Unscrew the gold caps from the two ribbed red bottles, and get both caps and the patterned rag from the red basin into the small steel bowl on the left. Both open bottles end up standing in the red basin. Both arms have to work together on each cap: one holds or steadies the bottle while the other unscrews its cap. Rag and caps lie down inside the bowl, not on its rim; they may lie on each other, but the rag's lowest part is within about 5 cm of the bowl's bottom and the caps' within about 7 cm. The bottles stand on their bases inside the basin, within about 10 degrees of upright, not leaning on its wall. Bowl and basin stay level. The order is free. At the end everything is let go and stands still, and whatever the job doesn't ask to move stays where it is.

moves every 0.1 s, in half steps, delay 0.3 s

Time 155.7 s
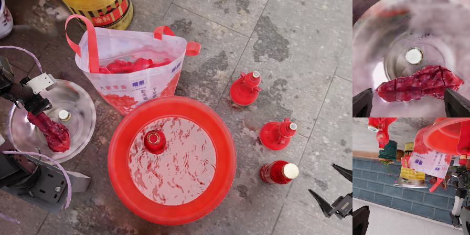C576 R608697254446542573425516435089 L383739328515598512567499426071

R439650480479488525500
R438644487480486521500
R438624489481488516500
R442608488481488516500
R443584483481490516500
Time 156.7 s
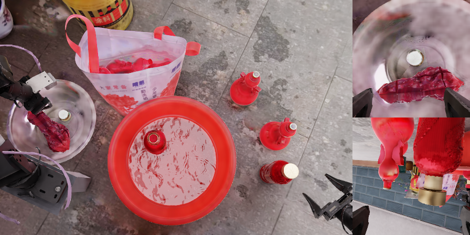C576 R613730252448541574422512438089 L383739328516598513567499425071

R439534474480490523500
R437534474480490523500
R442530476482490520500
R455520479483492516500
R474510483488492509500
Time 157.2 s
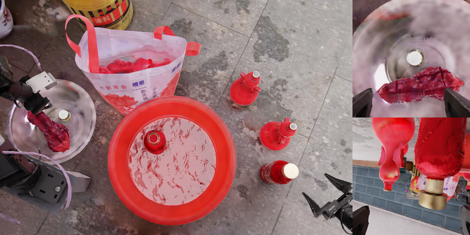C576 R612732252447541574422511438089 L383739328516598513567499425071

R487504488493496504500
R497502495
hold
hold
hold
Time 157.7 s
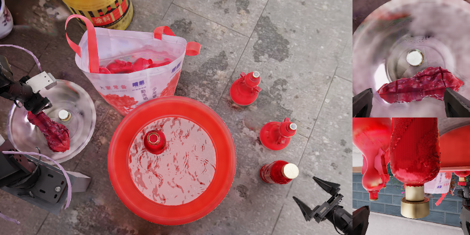C576 R606735250441542569424500435089 L383739328516598513567499425071

hold
R494500511
R488502521
R470508543
R465510565503502495500
R467516576506504491500
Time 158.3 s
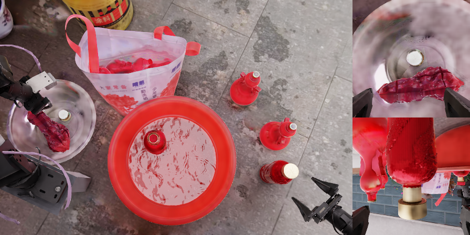C576 R603735250440542568424497435089 L383739328516598513567499425071

R483520583510506488500
R508532576511508483500
R511554561507506484500
R511566541506506489500
R507574523505506493500
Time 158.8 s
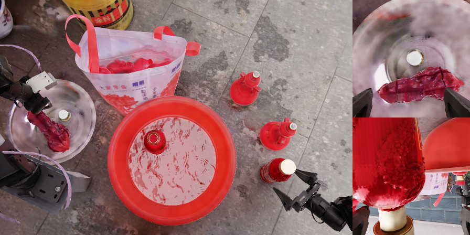C576 R591739259437540566426494433089 L383739328516598513567499425071

R500572510
R499564506
R499550506
R497538503
R498520502502498498460
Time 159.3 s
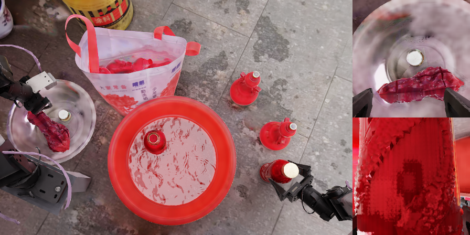C576 R592751265441542569424499435089 L383739328516598513567499425071

R498512502502498498460
R496510499500498498460
R494510499500498498460
R494510499500498498460
R494498499
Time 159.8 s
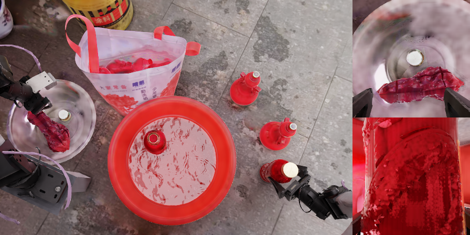C576 R593755265441542569423499436078 L383739328516598513567499425071

R494486499
R496450499
R498414500
R505370505502496500490
R530328526512500498490
R552304544520502496490
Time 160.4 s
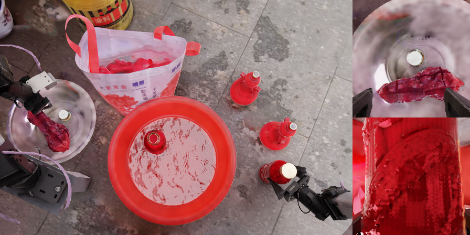C576 R588754262440545566425496434078 L383739328516598513567499425071

R557292549523504493490
R537294539522502497490
R510298527517500504490
R455318518514490509490
R408336511511480512490
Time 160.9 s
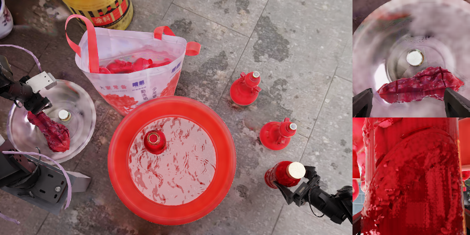C576 R590731262440549562427498431078 L383739328516598513567499425071

R370372511510468508490 L513488493498508500500
R349402512511462506490 L524478487498516502500
R345424511511460504490 L554448466495540507500
R350436514515460501490 L584426452494560511500
R357440520516462499490 L605414437493576514500
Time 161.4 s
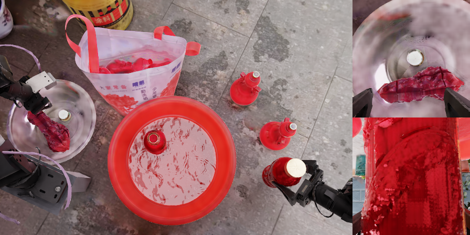C576 R575707262430550551439497420078 L384738328515598513566499425071

R359440528516464499490 L610412430495580515500
R357442530516466501490 L609422417495580513500
R352442534515468505490 L609430407495578513500
R348446534514470507490 L610440401494576511500
R344448537512470508490 L611446399496572509500
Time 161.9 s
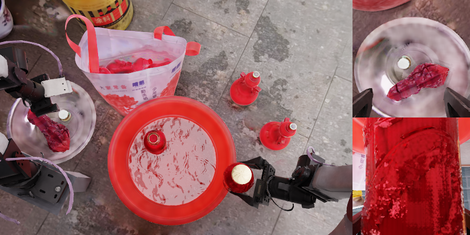C576 R536702256418555517478496403078 L405719319512599507523505403071

R347470541512472510490 L609456395497566507500
R350488544512472510490 L608462391499562506500
R375528549512480510490 L605472388499554504500
R398564548512486508490 L603478388500548502500
R435588540512494508490 L599486391502540500500
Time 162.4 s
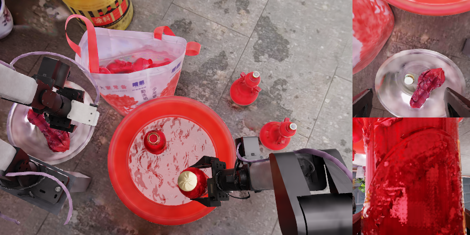C576 R506702253421560490508494401078 L432705301511599506466510406071

R457596540514498507490 L599492391503536497500
R469592545517502511490 L601494397505534497500
R470588551521502512490 L611490407509534494500
R468574552524500515490 L623492415510534492500
R467562548522498516490 L621498415510534492500
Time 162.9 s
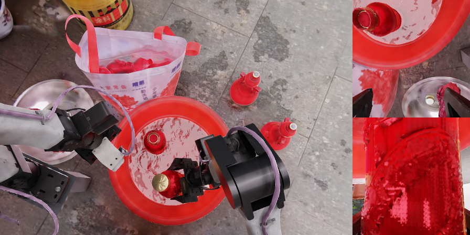C576 R496725252427565481516489402078 L453701280516599504432514428071

R469542545520498518490 L600530432511538496500
R468526544518500519490 L586556451514542499500
R468504540516500519490 L557572480515536501500
R467490538514498519490 L544570497514532499500
R467476538512498520490 L531550504509524496500
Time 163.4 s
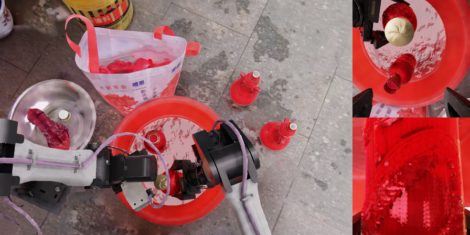C576 R497748254430570483515492401078 L477701260523597502413522456071

R469468537512498520490 L526538505507518494500
R471464535512498520490 L521522504505512495500
R472464533510498520490 L515516503503508497500
R470462531510498520490 L511512504
R470462531510498520490 L505512503
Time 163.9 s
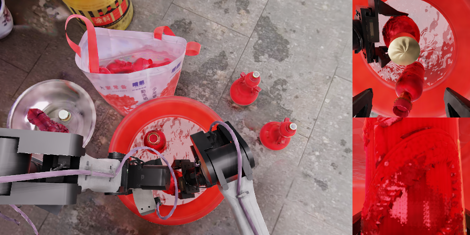C576 R496753255431571485515493401078 L483711258523597504406523473071

R472464531510498520490 L501514504
R473464526508498519490 L501514504
R476466521506498517490 L501512504
R479470519503498514490 L501506504
R485476515504498511490
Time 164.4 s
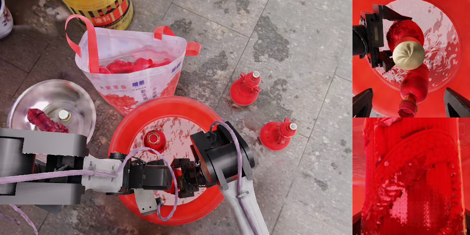C576 R495752256430570487515496401078 L484712258524597504406524475071

R490484512504500507490
R495494507
hold
R503502497
R503502497
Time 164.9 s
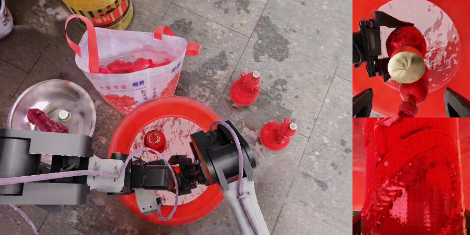C576 R493748259425565488516499401078 L484713259523597504406524476071

R503502497
R504502499
R502502500
hold
L503510497
L509518494
L518534490
L526542488
L527546490499500496493
L523546491499498496493
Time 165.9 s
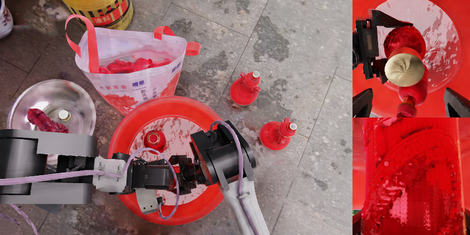C576 R492748259425564488516499401078 L485715259522597504406522475071

L519532492499498494494
L517522492
L513508493499498494460
L511502494499498496460
L507500492500498498460
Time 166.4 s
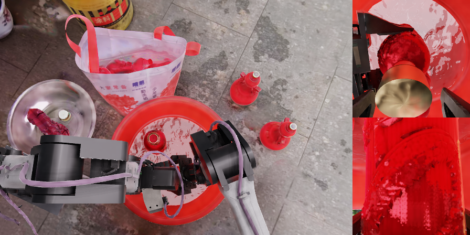C576 R492748259425564488515499401078 L487725259521598505406522476064

L505500493500498498460
L505500493500498498460
L505500493495484497490
L505500495491468496490
L503498495480428494490
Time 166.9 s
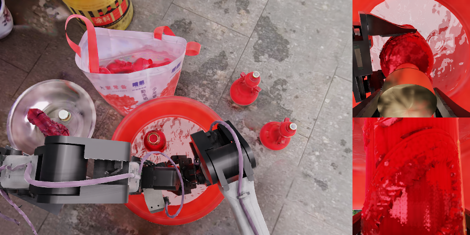C576 R492748259425565488515499401078 L488725259523597505406523476047

L503498495472394494490
L503496497463366491490
L503496497459350490490
L503494497457342491490
L503494497457336491490
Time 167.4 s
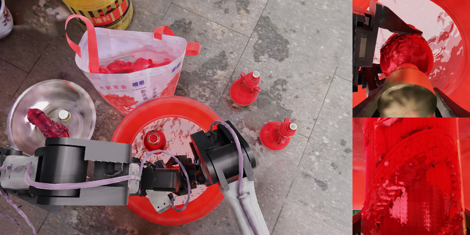C576 R493748258425565488516500401078 L488725258522597505419522446047

L503492497457336491490
L503488497457336491490
L503484497457336491490
L502478498457336491490
R499498496 L498468498459338490490
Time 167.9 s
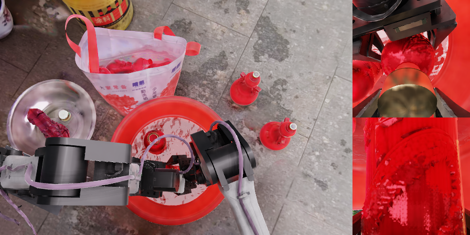C576 R493748259425565488515500401078 L488726258522597504508503400047

R495496495 L494460499460340492490
R495496497 L487444499468374493490
L481428498476404495490
L479428498485442497490
L479436498492466502490
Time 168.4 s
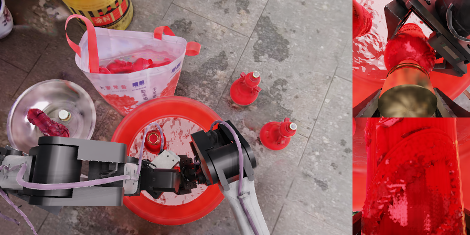C576 R493748259425565488514498401078 L488722257524597504584481449047

L478462501497482505490
L474482501499492506490
L474494501502496508490
L478494503501498506490
L484492501
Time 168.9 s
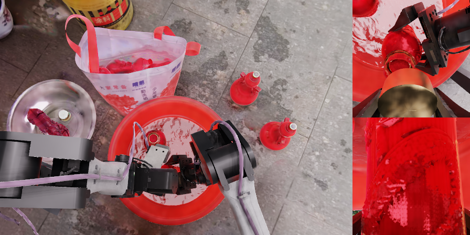C576 R493748259424564488514498401078 L489711257527596504593475472047

L488492502
L490492502
L496492501
L498496502
hold
